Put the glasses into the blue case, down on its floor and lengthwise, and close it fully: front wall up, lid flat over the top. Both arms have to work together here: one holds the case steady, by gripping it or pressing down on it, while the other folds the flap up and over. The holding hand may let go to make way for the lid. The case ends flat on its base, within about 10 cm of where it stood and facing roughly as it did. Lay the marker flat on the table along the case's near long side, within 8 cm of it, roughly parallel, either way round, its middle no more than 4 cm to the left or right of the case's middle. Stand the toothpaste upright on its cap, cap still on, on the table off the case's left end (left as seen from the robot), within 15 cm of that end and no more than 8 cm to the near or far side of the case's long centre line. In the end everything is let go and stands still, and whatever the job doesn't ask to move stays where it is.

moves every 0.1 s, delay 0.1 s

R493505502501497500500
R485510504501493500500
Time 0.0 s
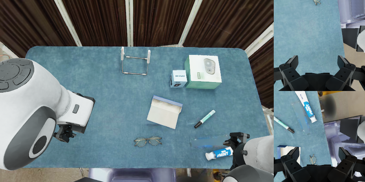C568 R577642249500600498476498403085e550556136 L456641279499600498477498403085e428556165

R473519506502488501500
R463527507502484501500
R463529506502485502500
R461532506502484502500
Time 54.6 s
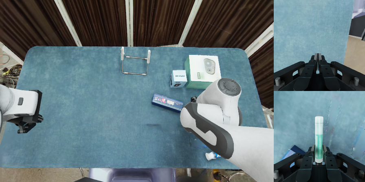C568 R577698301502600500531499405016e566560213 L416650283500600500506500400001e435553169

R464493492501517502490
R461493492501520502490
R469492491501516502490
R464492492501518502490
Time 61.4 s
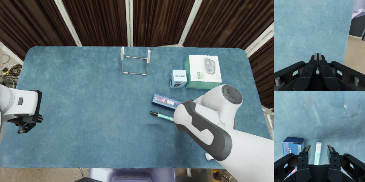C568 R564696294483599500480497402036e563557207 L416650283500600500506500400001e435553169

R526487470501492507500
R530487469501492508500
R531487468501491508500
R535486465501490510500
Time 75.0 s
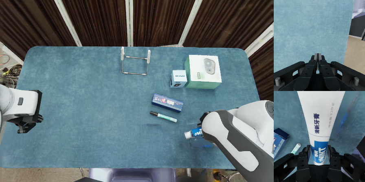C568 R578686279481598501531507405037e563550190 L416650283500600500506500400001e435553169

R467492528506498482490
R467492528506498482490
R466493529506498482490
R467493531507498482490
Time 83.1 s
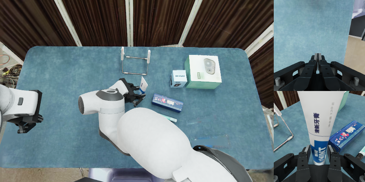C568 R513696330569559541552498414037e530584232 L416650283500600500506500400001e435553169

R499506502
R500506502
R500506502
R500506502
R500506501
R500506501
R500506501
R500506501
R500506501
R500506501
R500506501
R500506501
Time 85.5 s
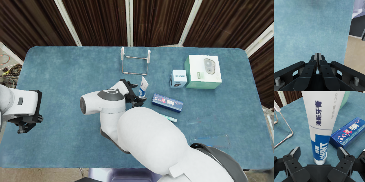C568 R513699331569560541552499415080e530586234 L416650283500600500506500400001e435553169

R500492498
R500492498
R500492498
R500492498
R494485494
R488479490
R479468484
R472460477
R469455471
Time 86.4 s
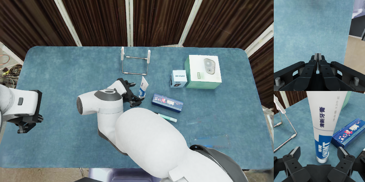C568 R509695331568560543553501415080e529585232 L416650283500600500506500400001e435553169

R468455467497502499500
R474460469496502499500
R480467472495502499500
R491479479495502499500
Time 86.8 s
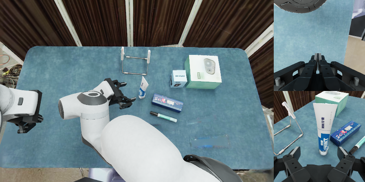C568 R499684326568558544553503415080e527580227 L416650283500600500506500400001e435553169

R499489484495502499500
R504496488494502499500
R506499489494502499500
R505499489494502500500
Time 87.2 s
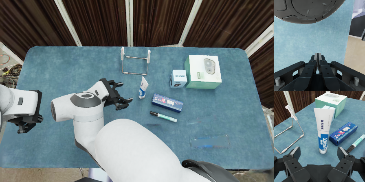C568 R496679323568558544553503415080e526578225 L416650283500600500506500400001e435553169

R505499489494502500500
R505499489495502500500
R505499489495502500500
R505499489495502500500
R505498489495502500500
R505499489495502500500
R505499489495502500500
R505499489495502500500
R505499489495502500500
R505499489495502500500
R504497491495501500500
R503496494497500500500
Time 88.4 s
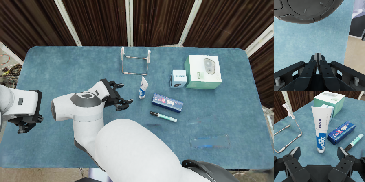C568 R496680322569559542552500414080e526578225 L416650283500600500506500400001e435553169

R502496496
R502497496
R502499496
R503499496
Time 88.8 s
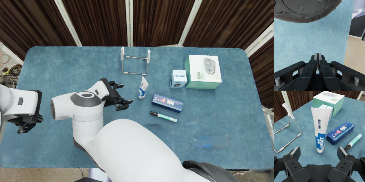C568 R496679321569560541552499414080e526578225 L416650283500600500506500400001e435553169

R503499496
R503499496
R502499496
R502499496
R502499496
R502499496
R502499496
R502499496
R501499496
R501499497
R500499498
hold
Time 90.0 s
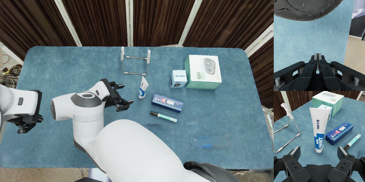C568 R497679321569560541552499414080e526577224 L416650283500600500506500400001e435553169

hold
hold
hold
hold
hold
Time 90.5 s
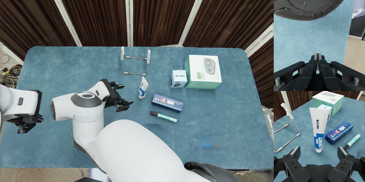C568 R497679320569560541552499414080e526577224 L416650283500600500506500400001e435553169

hold
hold
hold
hold
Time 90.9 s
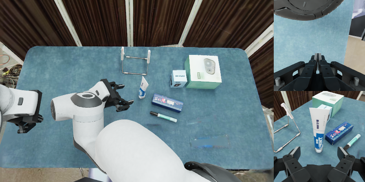C568 R497679320569560541552499414080e527577224 L416650283500600500506500400001e435553169

hold
hold
hold
hold
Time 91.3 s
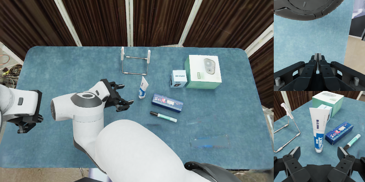C568 R497679320569560541552499414080e527577224 L416650283500600500506500400001e435553169

done
